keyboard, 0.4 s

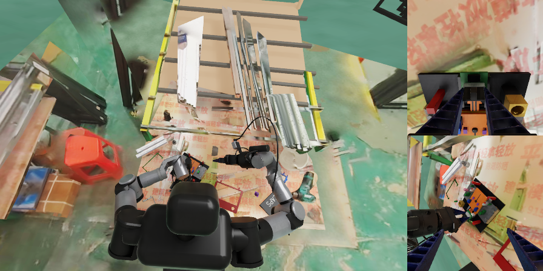R 114 1152 371, -69 68 26, 72 67 16, 102. L -112 1338 312, -3 100 -3, -86 -1 50, 34. Camera 1379, 1 91 42, 100 -1 0

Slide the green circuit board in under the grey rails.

L> d4 w7 x13
